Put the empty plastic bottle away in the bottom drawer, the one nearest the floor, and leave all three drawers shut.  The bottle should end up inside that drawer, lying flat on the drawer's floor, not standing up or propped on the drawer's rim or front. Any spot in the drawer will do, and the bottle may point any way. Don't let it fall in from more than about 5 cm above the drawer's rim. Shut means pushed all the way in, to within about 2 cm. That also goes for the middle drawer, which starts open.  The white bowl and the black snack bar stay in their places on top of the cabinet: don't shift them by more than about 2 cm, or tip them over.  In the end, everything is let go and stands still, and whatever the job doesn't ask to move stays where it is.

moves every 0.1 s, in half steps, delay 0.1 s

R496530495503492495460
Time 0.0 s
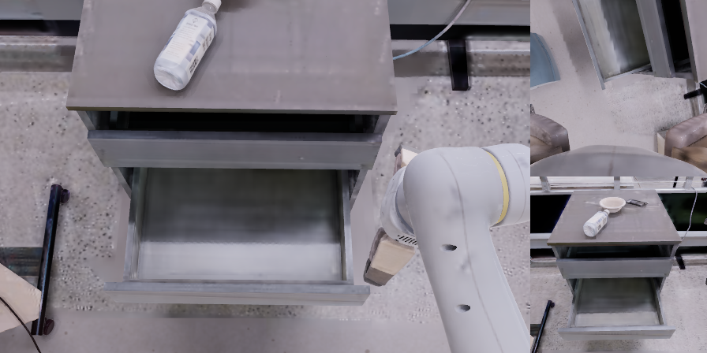C566 R542690318487596525471520406169e542648209

R491558492507482488460
R492566486507480485460
R493564484507482485460
R492568486507480485460
R492564486507480485460
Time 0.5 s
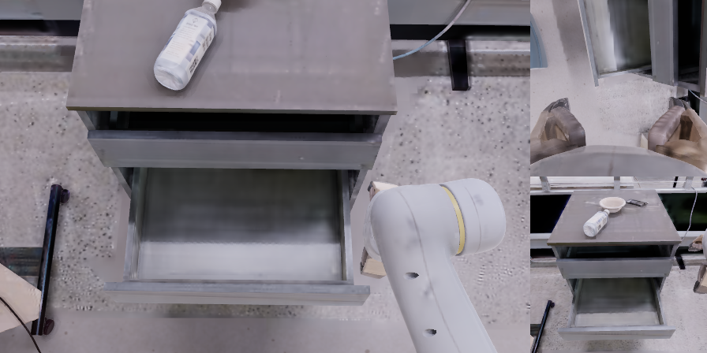C566 R540705317492595529489528405102e540648202

R492564486507482485460
R492568486507482485460
R492566486506482487460
R492566486507480485460
R492568486507480485466
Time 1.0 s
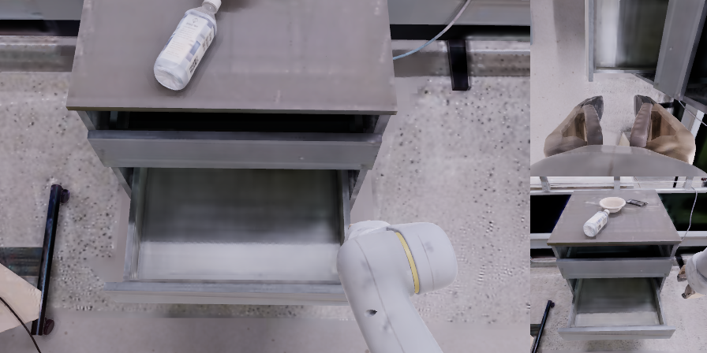C566 R538722315499594534510534407027e537647196

R492566486505480484481
R492566486507480485500
R490568486507480485500
R492566486506482487500
R490568486506480487500
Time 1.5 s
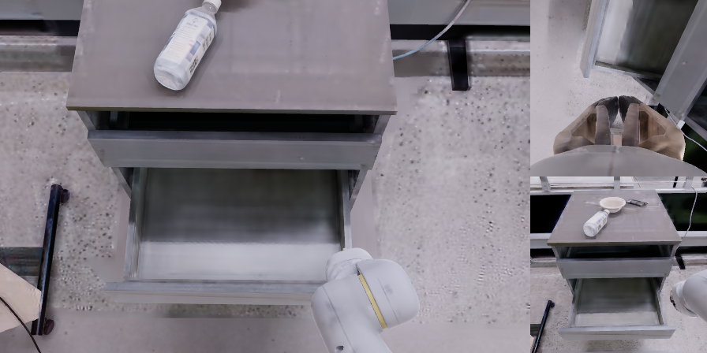C566 R535739312504591541532538413000e535647193

R491570488507480485500
R491568488507480485500
R490568486505480484500
R488570488505478484500
R486570489506478487500
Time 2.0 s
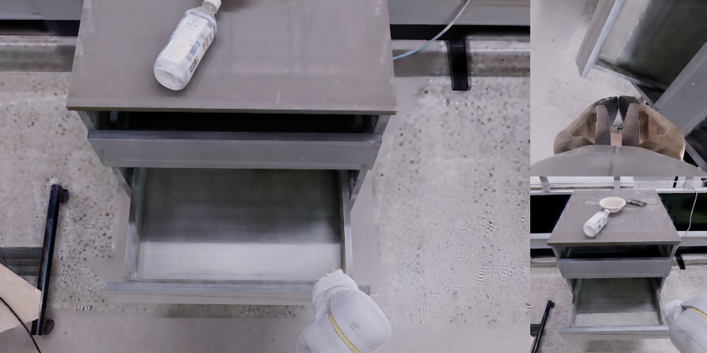C566 R533756310509587548552538423000e534647195

R487572487506480487500
R487574487504478486500
R486572489504478486500
R487574487504478486500
R488576485504478486500
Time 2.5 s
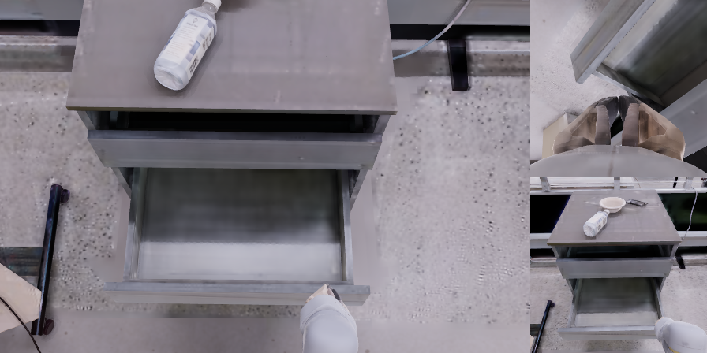C566 R531773308510582556570535437000e537648205

R491576485504480486500
R489576484504480486500
R489580484503480488500
R489578484503480488500
R489578484505480489500
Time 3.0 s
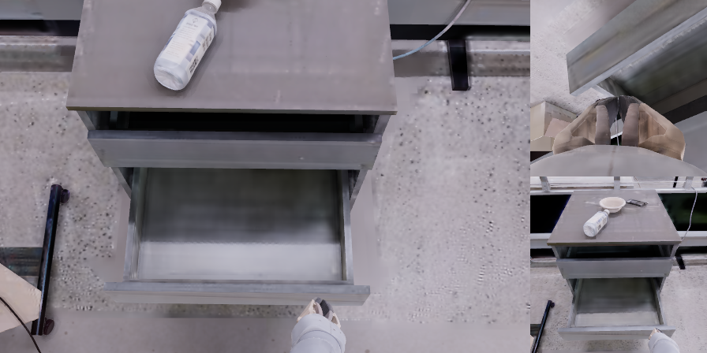C566 R528790306510577563585527454000e544655223

R487580483505480489500
R488580481503482488500
R488580485503480488500
R486582489503478488500
R490580486503480488500
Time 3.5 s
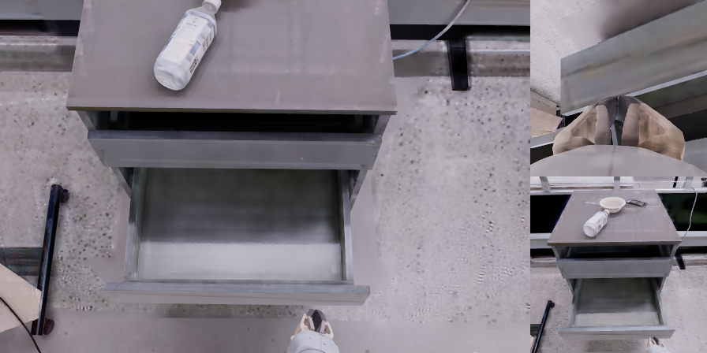C566 R526808305507571570594518472000e555671248

R491582488503480488500
R494584491501478487500
R495580490500480488500
R496570495502482489500
R497568498503484488500
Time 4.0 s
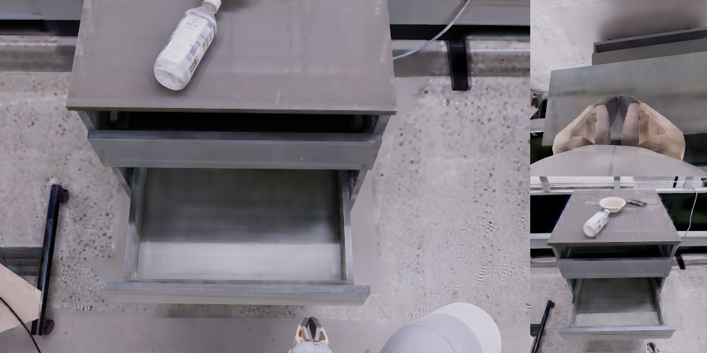C566 R525825304502566575599507491000e560695273

R497560512502486489500
R497552524501488494500
R499532539500494496500
R499518547
R497504555
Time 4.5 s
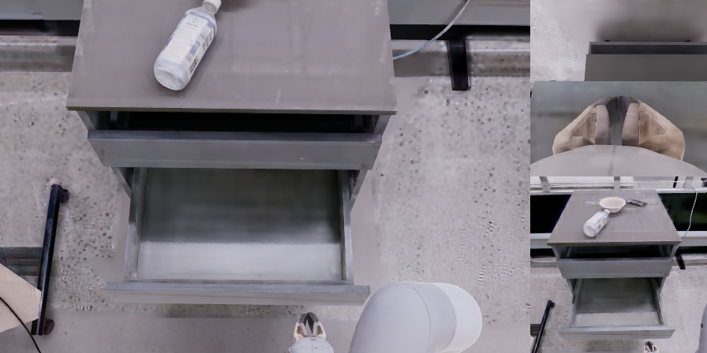C566 R525837309499565576600500501000e558709286

R499498556
R498496564
R499494577
R497490589
R497490585
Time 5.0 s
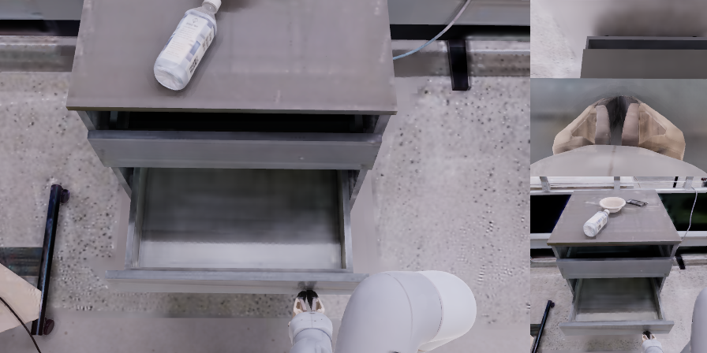C566 R525838324499566575600500501000e553704289

R497492585
R497492562
R496492561
R497496566
R499492582
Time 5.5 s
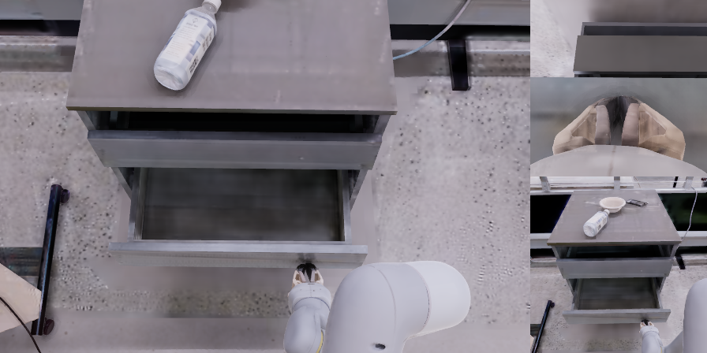C566 R525838339499566575600500501000e549701291

R498490564
R497492562
R497498566e493502507
R498494576e492504509
R498494557
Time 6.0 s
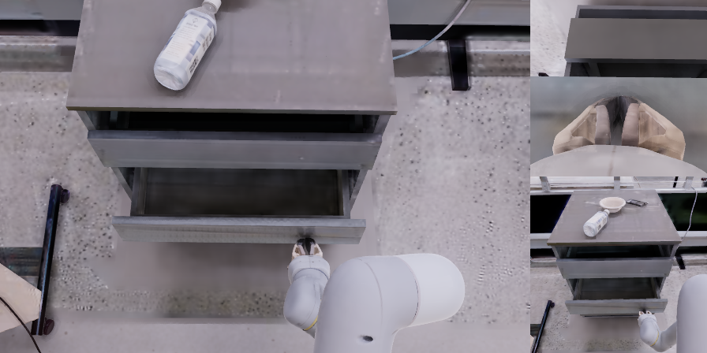C566 R524838356499566575600500501000e546701293

R498496548
R499498544
R498498541
R498498534
R497498528
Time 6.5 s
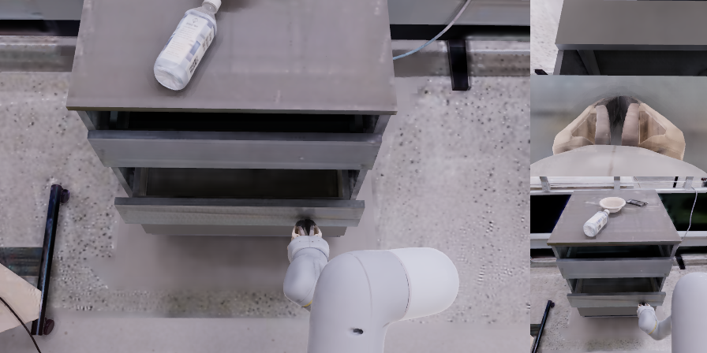C566 R524837366499565576600500501000e544701295

R497496524
R497496520
R498498518e506506499
R498498518e506506499
R498496515
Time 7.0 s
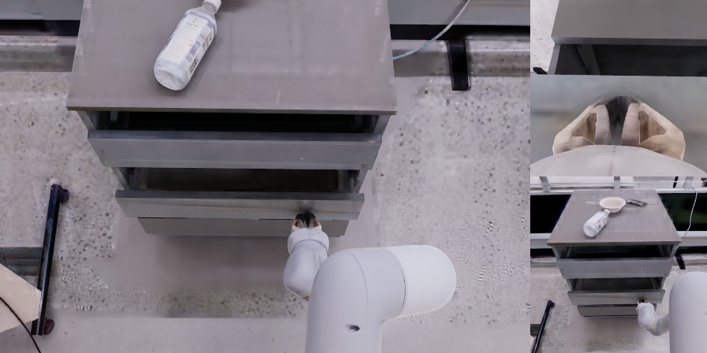C566 R524837370499565576600500501000e543702296

R498496515
R498498515
R497496512
R498496508
R497498505
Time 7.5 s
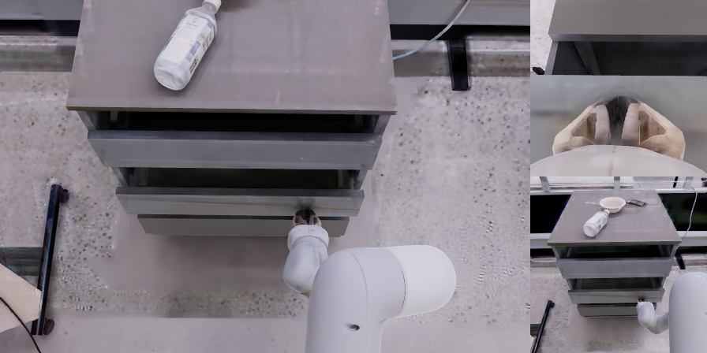C566 R524837372499565576600500501000e543702297

R497498505
R497498505
R498498503
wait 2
R499498506
R498498511
R499498513
R501500510
R502500508
R500502507
R501500510
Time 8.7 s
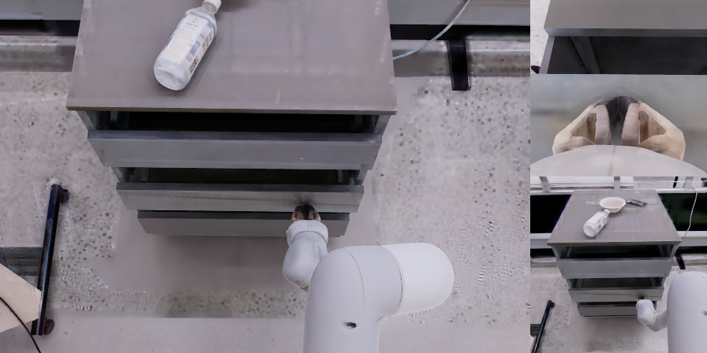C566 R524837375499565576600500501000e543703297

R501500510
R501502510
R501502510
R501500510
R500500507
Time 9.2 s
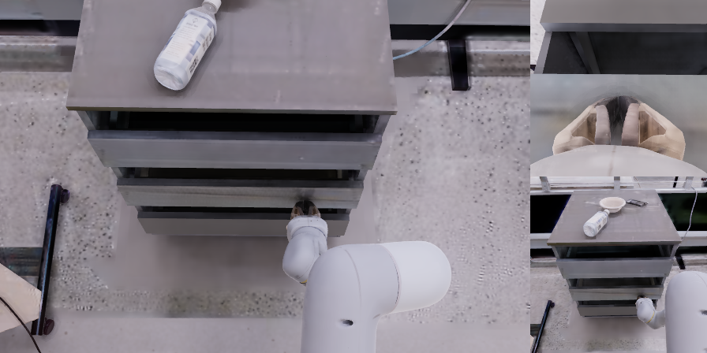C566 R524837378499565576600500501000e542703298

R500500507
R500500500
R500500500
R501500498
R500498496
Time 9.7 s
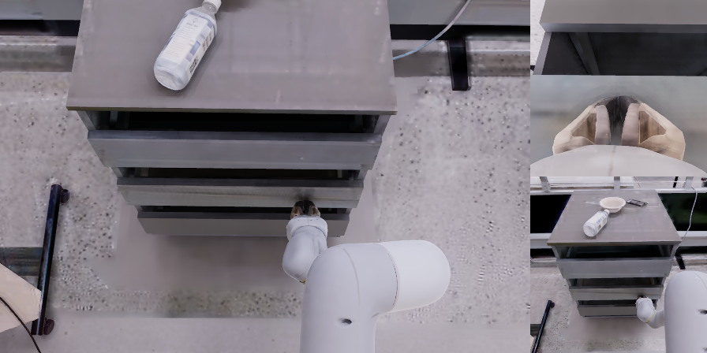C566 R524837378499565576600500501000e541703299

hold
hold
R502500497
R503524483503500499500
R504548470507498500500
R506574471508500502500
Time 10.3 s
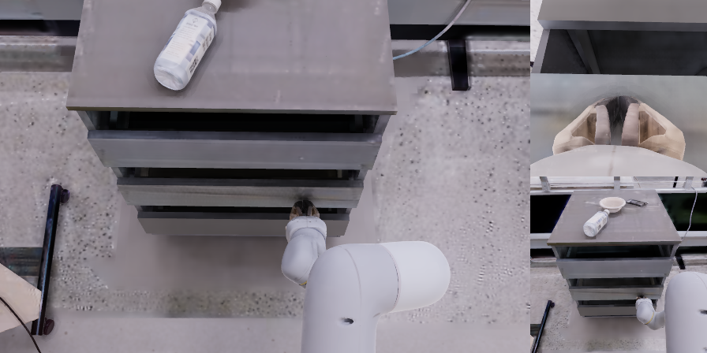C566 R523838378499562578600499502000e543706299

R509584477511502502500
R505578484509502501500e534596507
R505580489506502501500e527594505
R508580498506502501500
R505558496
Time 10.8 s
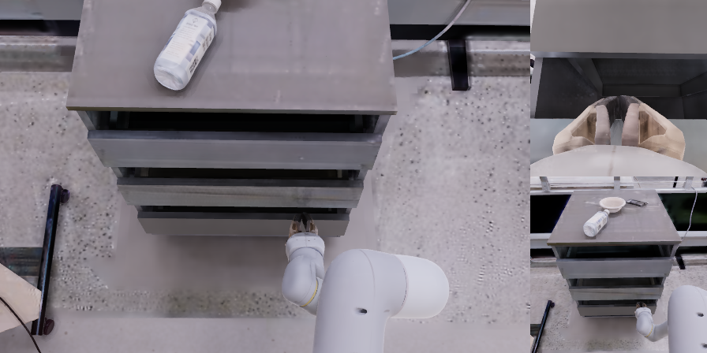C566 R523854376498554584600500502000e549727301

R504544512
R504538535
R497538543
R497532538
R499524532
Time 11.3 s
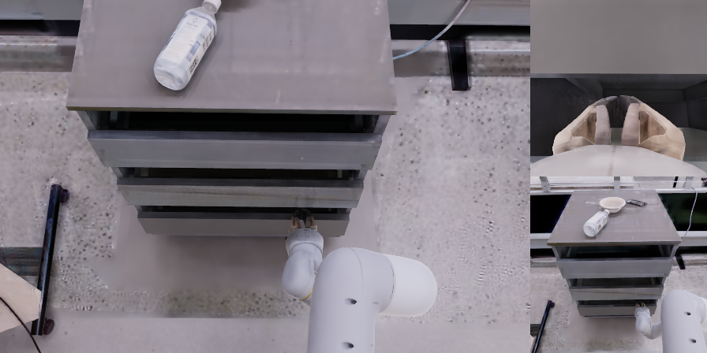C566 R524864383498553585600500502000e547737305

R501522524
R500520519
R501518514496500500500
R501516510
R500512507
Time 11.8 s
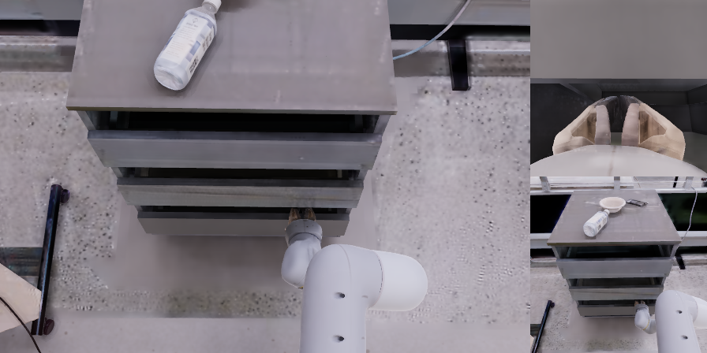C566 R524867390498554584600500502000e544741307

R500512504496500500500
R501512506
R500508507e507508497
R501510506e508510495
R504512500496502502500
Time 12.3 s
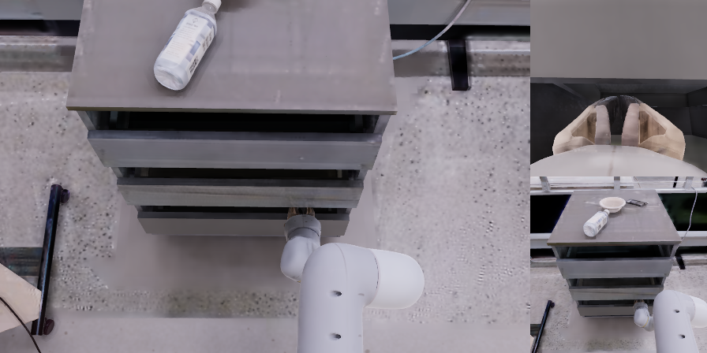C566 R523868393498555583600500503000e542742308

R506510499
R505506496
R503504495
R503504495
R502504497
R502504497
R502504497
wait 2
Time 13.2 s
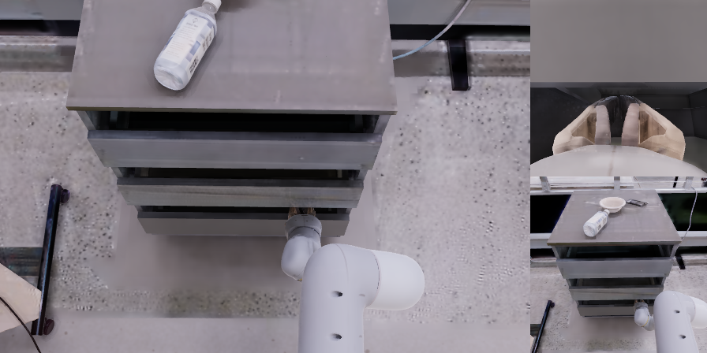C566 R524870393498556583600501502000e543742308

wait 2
R500504500
R500508500
R499510502
R500508504
R498508503
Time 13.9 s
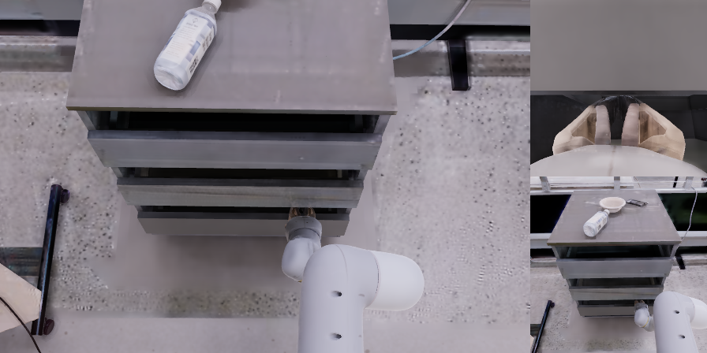C566 R524871392498557582600501501000e543744308

R498510503
R496512502
R496514500
R500500500
R500500500
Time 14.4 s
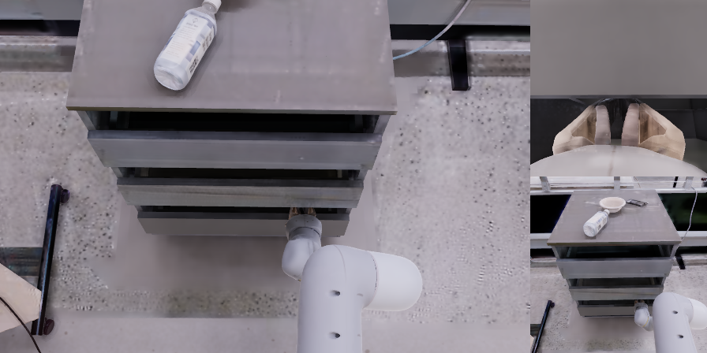C566 R524872394499556583600500501000e542745308

hold
hold
R500508496486500501500
R500514493469500500500
R498516477462500497500
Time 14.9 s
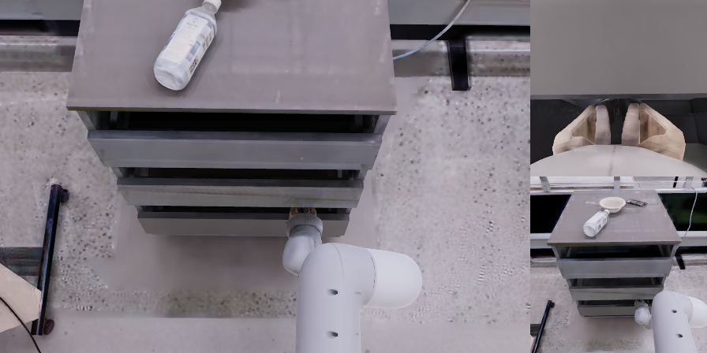C566 R525873394499562579600501501000e541742309

R495518462462498497500
R495516440468496499500e467456512
R496514427475498499500
R497514432479500499500
R496510434488498500500
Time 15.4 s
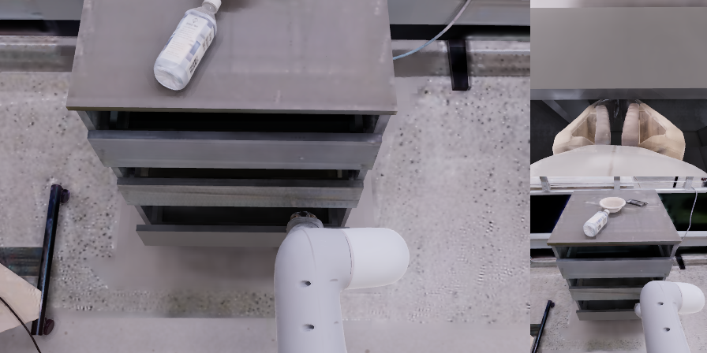C566 R525877382500581559600500500000e532731313

R495506429
R497506421
R499508445
R499508445e535502482
R499502436e542500477
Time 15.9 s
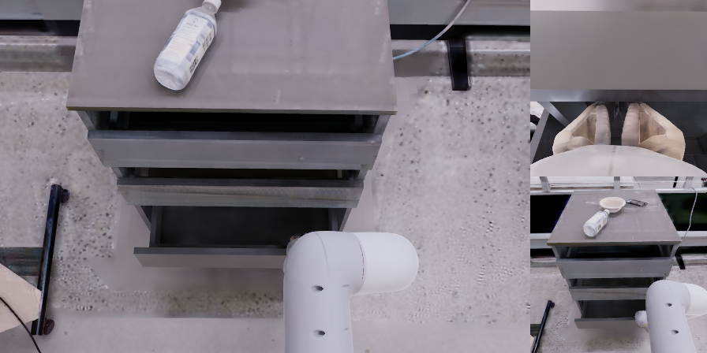C566 R525877368499582557600500501000e536728310

R503502419
R502506443
R502506443
R499502436
R501502423
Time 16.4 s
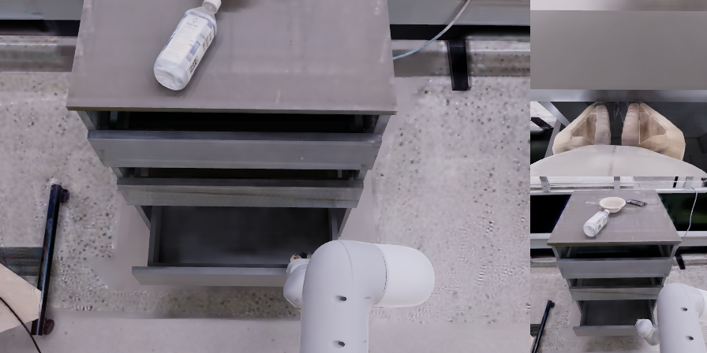C566 R525877354499582557600500501000e544728305

R501506414
R500506416
R501506426
R501506444e530510478
R501506456e526512481
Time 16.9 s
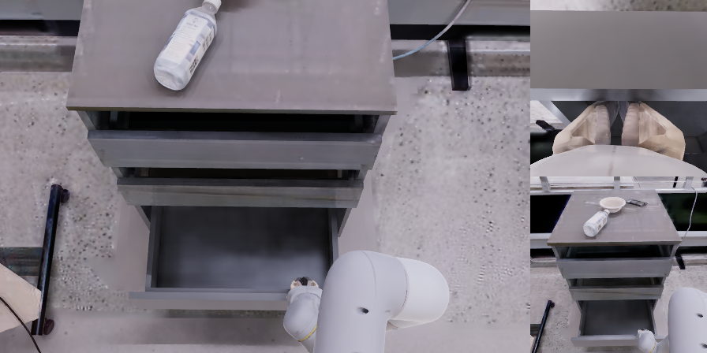C566 R525877337499582557600500501000e551729301

R502504459
R501504461
R500504465
R501504472
R500504477
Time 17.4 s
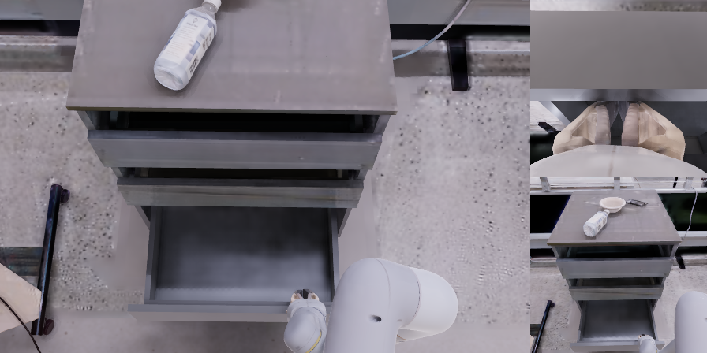C566 R525877329499582557600500501000e555730298

R500504481
R502504482
R502504482e515508488
R500504481e517508487
R501504479
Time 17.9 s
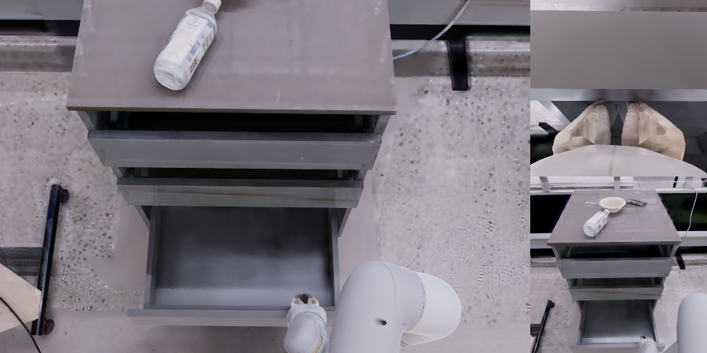C566 R525877327499582557600500501000e556731296

R502504485
R502504489
R500504493
R500504493
R500504493
R501504494
R501504494
R500504493
R500504493
R487470502
R474436508498504499500
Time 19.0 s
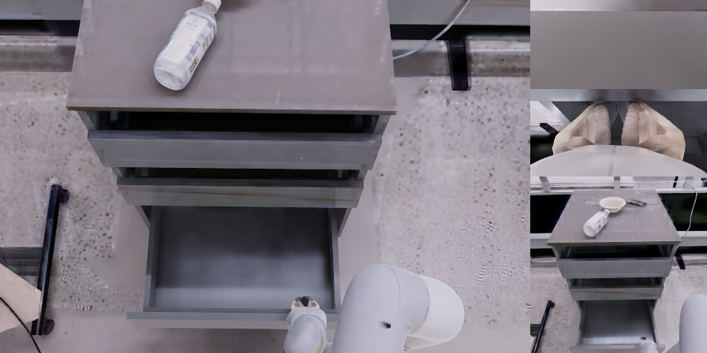C566 R525877325499583556600501500000e557730295

R459404521
R450388535504502500500
R452382536504504500500
R452382536504504500500
R451380538507504500540e465394469
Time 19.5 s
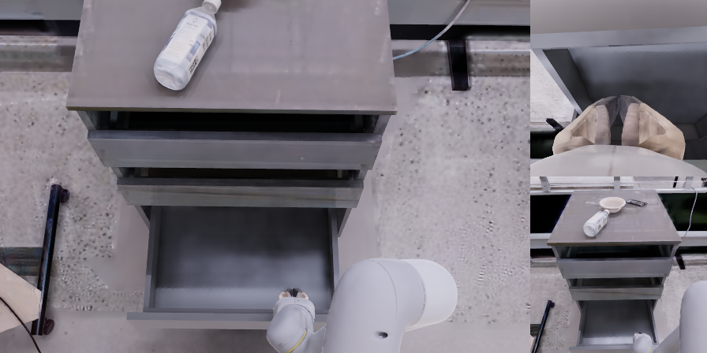C566 R517855327503584554600500495000e549709294

R451380538507502500540e466396460
R450380535504502500540
R450380535504502500540
R447380536504502500540
R450380532504504500540
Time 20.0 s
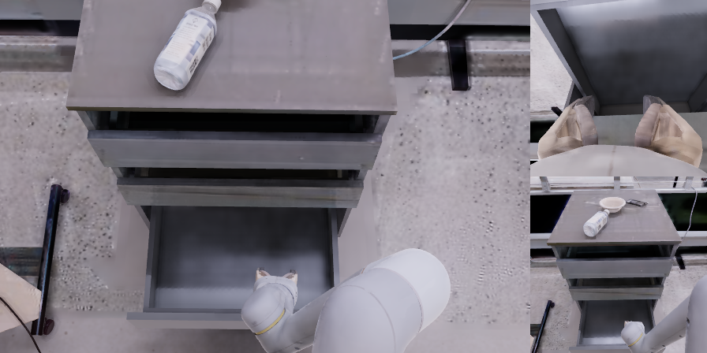C566 R506828332505584554600500490065e540684284

R448378534506504499540
R448380531506502499540
R445380532506502501532e479432431
R447380533506504501517
R448380531506504501506
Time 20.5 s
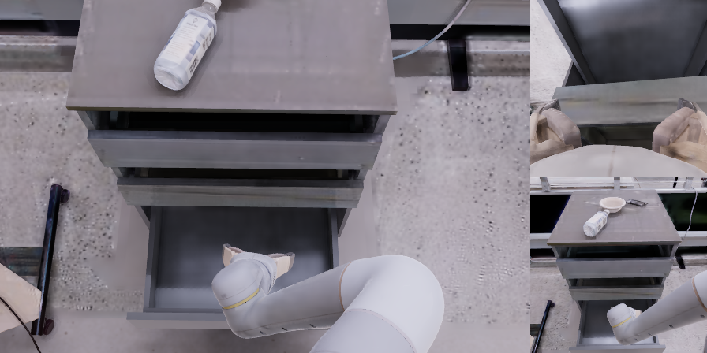C566 R496801337509584554599499485131e532664269

R448380531504504500500
R452380529504504500500
R449380530505504503500
R450380528505504503500
R451382526504506500500
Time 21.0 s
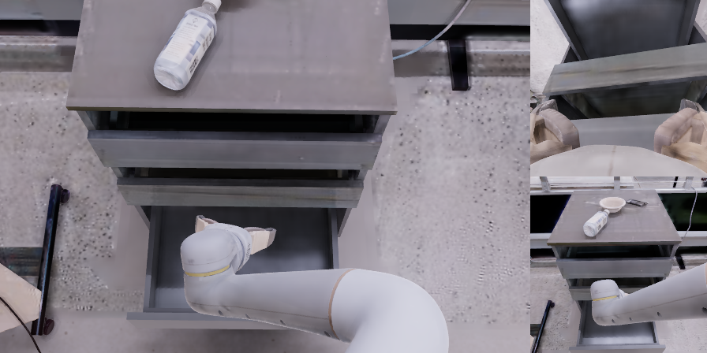C566 R485774343511583554598499481134e530655256

R449384525504506500500
R448386524503504502500
R450384523502504501500
R450384523502504501500
R448388527503504502500
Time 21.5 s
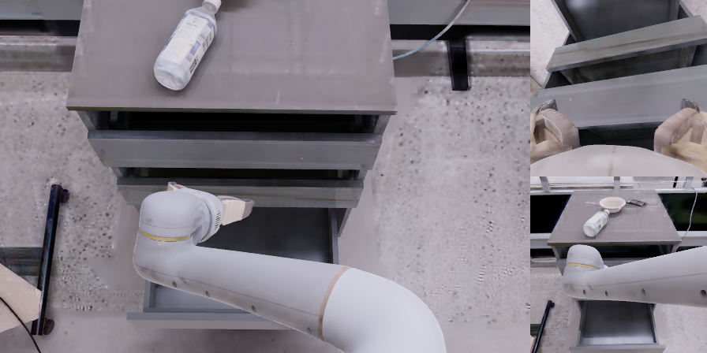C566 R475746349515583554597498476134e528651251

R451390531503506502500
R454396544
R455402557502504501500
R464420574502506501500
R465432587501506503500
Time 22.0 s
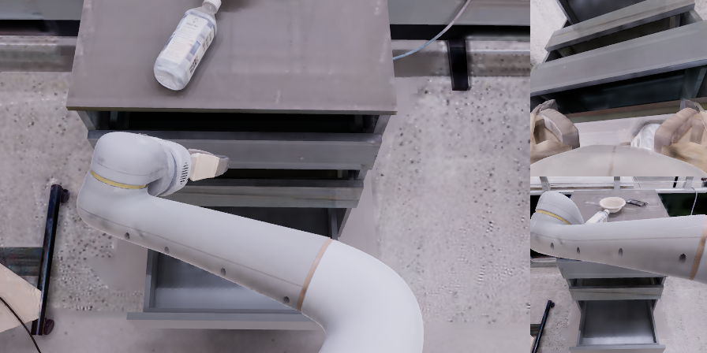C566 R465720360518582554595499470134e523652258

R476454581
R479468572500502500500
R487474567500504500500
R487482544
R487482544
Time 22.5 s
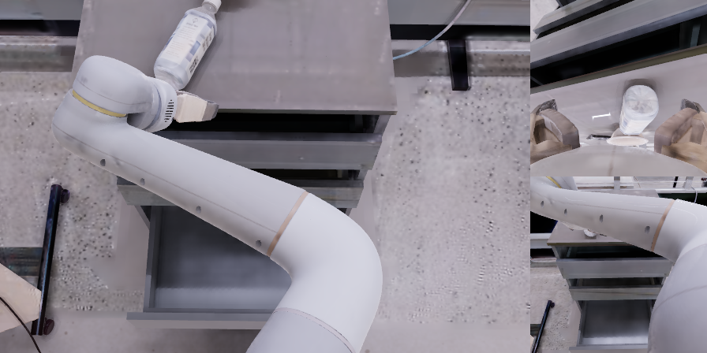C566 R462710379519582554594500467134e513656272

R491476553500502500500
R489478552e455506531
R488484542e456502522
R486486527501500498500
R487488520
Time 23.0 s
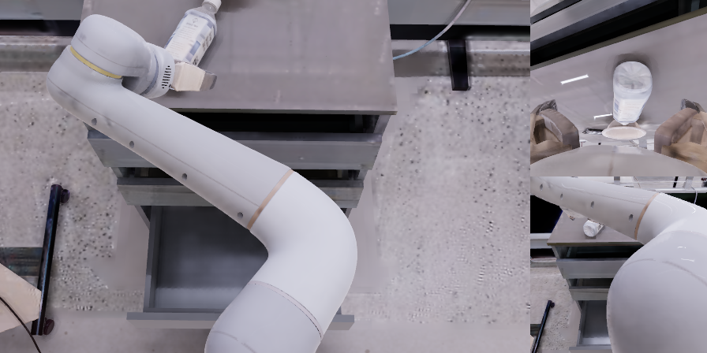C566 R461705390520582553594499465134e506658278

R492488521500502500500
R495488520
R492492516
R493494512e479494499
R494494510e480492497
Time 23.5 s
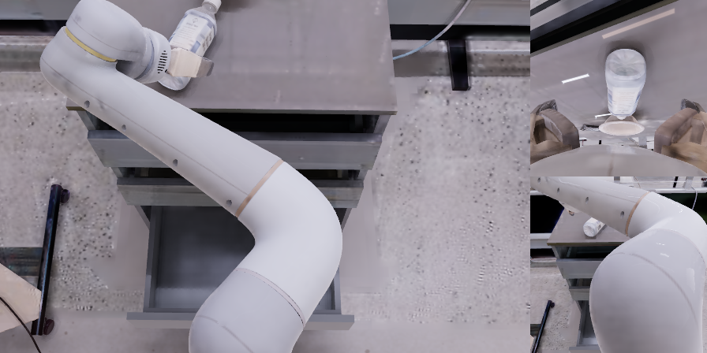C566 R460703395521582553593499464134e502659282

R493490507
R493490507
R495492509
R493494507
R493494503
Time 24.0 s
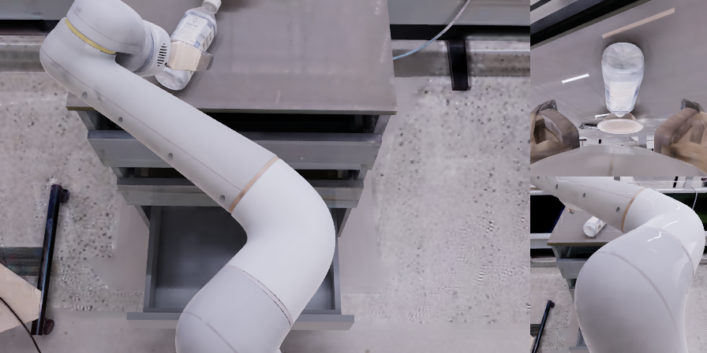C566 R460702397521582553593499464134e499659282

R496496500e489494495
R496496500e491492495
R494494499
R494494499
R500494500
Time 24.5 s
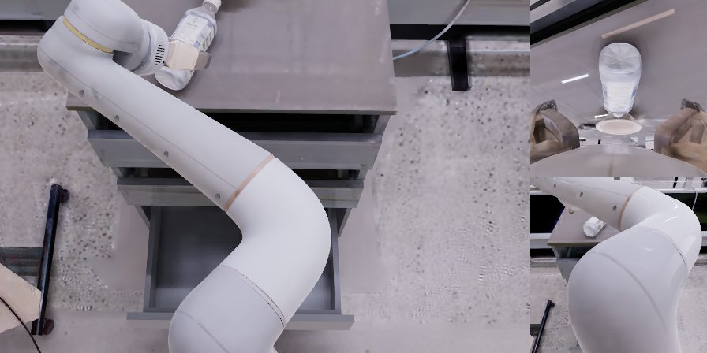C566 R459703397521582553593499464134e497659282

R503496499
hold
hold
hold
hold
